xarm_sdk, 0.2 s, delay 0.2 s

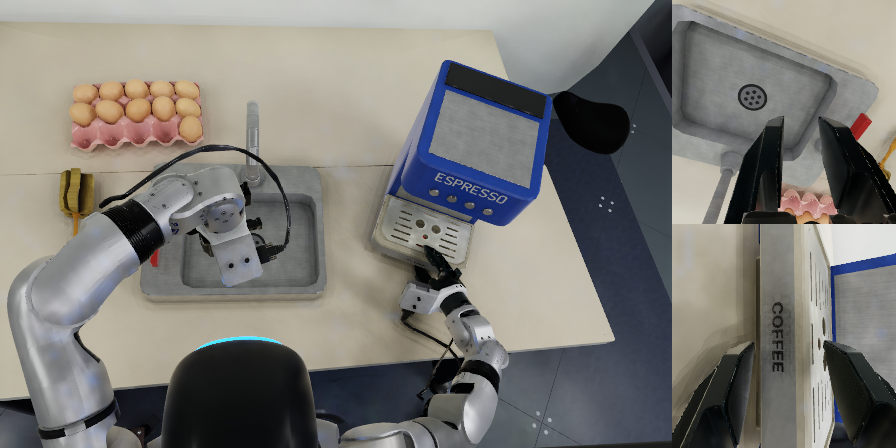R 338 -319 32, 90 26 -35, 40 -16 90, 43. L 292 35 189, -2 1 -100, -35 94 1, 22. Camera 5 -4 858, 43 -17 -89, -7 -99 15
right.set_servo_cartesian([338.1, -318.9, 31.9, 111.1, -14.3, 100.9])
right.set_gripper_position(449)
left.set_servo_cartesian([292.2, 34.9, 188.9, 179.2, -1.2, -159.5])
left.set_gripper_position(233)

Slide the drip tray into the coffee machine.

right.set_servo_cartesian([340.4, -316.8, 32.6, 111.6, -14.3, 102.2])
right.set_gripper_position(456)
left.set_servo_cartesian([292.2, 34.9, 188.8, 179.2, -1.2, -159.4])
left.set_gripper_position(228)
